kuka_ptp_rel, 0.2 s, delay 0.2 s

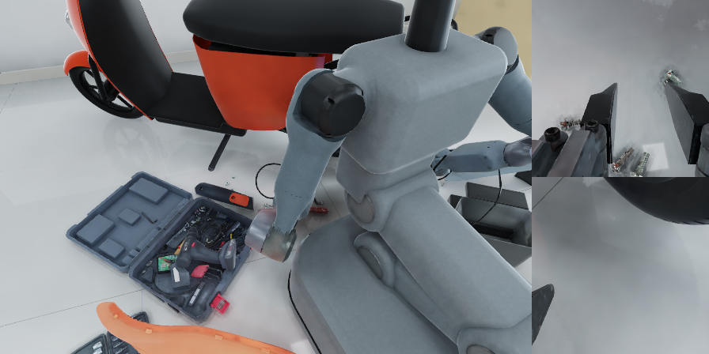R joints -105 55 30 92 24 6 -12, 290 -335 98, 76 22 -60, 28 -96 0, 101. L joints 68 -69 16 -90 -31 23 -28, 392 22 69, 64 -22 -73, -32 -95 0, 32. Camera -390 541 1033, 62 -32 -71, -46 -89 0

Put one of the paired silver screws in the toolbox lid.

L: PTP_REL {A1 -0.22, A2 -0.76, A3 0.45, A4 0.68, A5 0.14, A6 -0.18, A7 -0.34}
L: GRIP(32.3)
